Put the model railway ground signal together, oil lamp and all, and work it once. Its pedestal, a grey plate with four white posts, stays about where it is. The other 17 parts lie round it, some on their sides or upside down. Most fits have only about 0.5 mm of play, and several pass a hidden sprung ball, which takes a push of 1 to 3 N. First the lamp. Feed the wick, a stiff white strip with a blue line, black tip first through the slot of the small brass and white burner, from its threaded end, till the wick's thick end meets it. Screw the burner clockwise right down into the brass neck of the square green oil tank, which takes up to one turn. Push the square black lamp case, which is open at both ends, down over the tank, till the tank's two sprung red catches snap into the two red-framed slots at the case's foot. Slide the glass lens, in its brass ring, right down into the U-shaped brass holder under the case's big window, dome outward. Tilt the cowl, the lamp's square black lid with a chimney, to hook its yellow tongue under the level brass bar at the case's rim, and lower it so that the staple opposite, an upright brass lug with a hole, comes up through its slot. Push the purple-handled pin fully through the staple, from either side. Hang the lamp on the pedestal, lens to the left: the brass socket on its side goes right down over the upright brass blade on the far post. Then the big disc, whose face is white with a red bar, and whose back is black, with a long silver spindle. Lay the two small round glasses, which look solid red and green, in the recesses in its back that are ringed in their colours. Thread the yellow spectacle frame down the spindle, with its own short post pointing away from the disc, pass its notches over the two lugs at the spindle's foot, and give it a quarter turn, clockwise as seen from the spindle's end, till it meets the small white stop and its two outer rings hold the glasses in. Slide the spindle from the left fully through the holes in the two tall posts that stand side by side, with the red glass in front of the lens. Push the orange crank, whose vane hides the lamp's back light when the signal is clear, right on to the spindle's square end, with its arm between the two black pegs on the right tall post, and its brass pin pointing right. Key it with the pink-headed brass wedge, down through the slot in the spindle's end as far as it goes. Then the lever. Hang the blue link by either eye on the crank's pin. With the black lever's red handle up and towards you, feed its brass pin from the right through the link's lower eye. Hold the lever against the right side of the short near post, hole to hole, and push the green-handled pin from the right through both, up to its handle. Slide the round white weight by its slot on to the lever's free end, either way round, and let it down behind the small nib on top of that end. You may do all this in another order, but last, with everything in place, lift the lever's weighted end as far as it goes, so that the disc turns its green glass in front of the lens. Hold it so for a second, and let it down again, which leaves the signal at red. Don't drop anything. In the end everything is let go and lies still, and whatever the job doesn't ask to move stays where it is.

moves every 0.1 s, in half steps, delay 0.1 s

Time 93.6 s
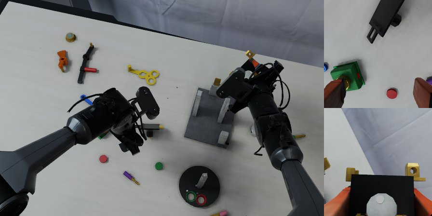C565 R557678359497545589556427538058 L477695331495599513552514416075

R466434486527484485490 L513492503496470484500
R476438494524488488490 L509494504497478488500
R480440495522490490490 L509496502500482490500
R482442494521492493490 L507496502500482490500
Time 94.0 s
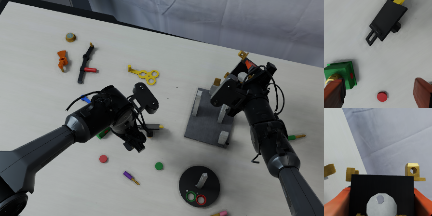C565 R554676358494540591548421538058 L477694331499599512561510422075

R480444493521492493490 L509494502500482490500
R480444493521492493490 L507496502498484490500
R482444492521492493490 L507496502498484490500
R482444492521492495490 L507496504498484490500
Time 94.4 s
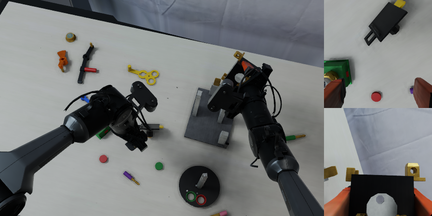C565 R552675356492538592541417537058 L477694330501599510567507426075

R486444493521492495490 L507496504500486492500
R489446497518496498490 L508496506501490494500
R492448500516498500490 L506498507501492496500
R496450501515498501490 L506498507501496496500
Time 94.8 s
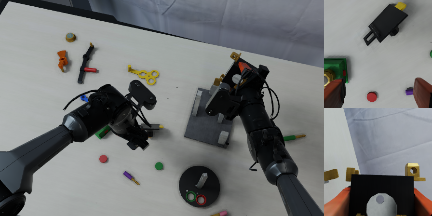C565 R551674356491536593538415537058 L477693330502599510570506429075

R498450500515500503490 L503500505
R496450501515500504490 L503500505
R496450501515500504490 L503500505
R498458500513500503490 L503500505
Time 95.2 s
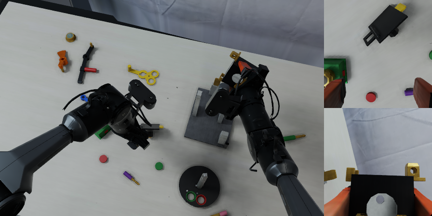C565 R550671356490533594538414534058 L477693330503599510571505430075

R500474500507500502490 L503500505
R500490500 L503500503
hold
hold
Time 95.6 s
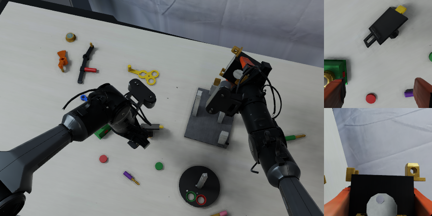C565 R550668356490530595539413531058 L478693331504599511571505430075

hold
R483492488508492490490 L506496499496484493500
R467484475516484480490 L514490497495470487500
R454476464524480470490 L518486498491460482500
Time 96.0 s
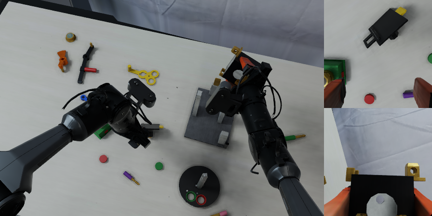C565 R548666354487526596534410529058 L478693331507599509578500437075

R449474459526478465490 L520484497491458480500
R452474454528478462490 L522480497490458478500
R456476453529480466490 L522480497490458478500
R457478451529480466490 L522478497491458480500
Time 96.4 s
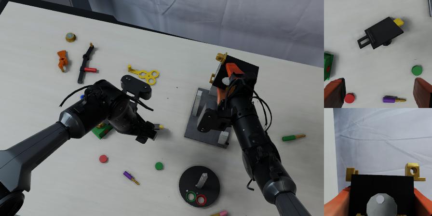C565 R539661347478514597513402517058 L480691329516598507590488459075

R457478449529482466490 L522476497489458480500
R458480444530482464490 L522474499489458478500
R459480440530484464490 L522474499487458479500
R460482438533486465490 L522474497487458479500
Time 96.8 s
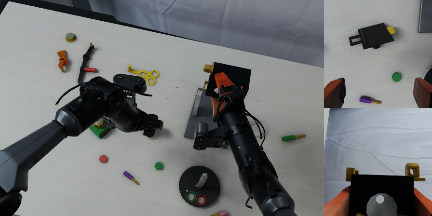C565 R533656338470503595493400501058 L483688328525597505596476483075

R462484435533486465490 L522474497485460479500
R463490433533486465490 L522472497485460479500
R465496432533488465490 L522470499485460479500
R471530456516490471490 L520472497485462481500
